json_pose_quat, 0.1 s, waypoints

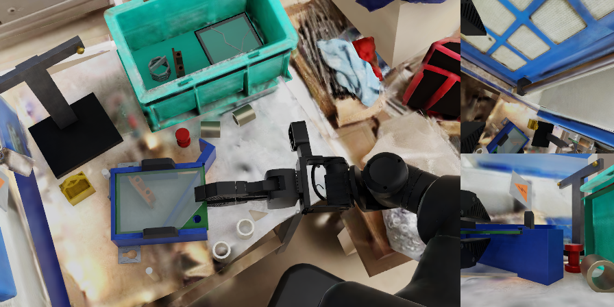R 354 -202 62, 83 55 1, 1 1 -100, 23. L 265 227 540, 56 -11 -82, -18 -98 1, 108. Camera 178 19 1032, 16 -31 -94, -88 -47 0
{"right": {"position": [0.354, -0.202, 0.062], "rotation": [0.626, -0.619, 0.333, -0.336], "gripper": 0.023}, "left": {"position": [0.265, 0.227, 0.540], "rotation": [0.032, 0.950, -0.082, 0.298], "gripper": 0.108}}

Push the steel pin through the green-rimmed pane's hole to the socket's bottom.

{"right": {"position": [0.320, -0.224, 0.064], "rotation": [0.624, -0.619, 0.337, -0.337], "gripper": 0.025}}
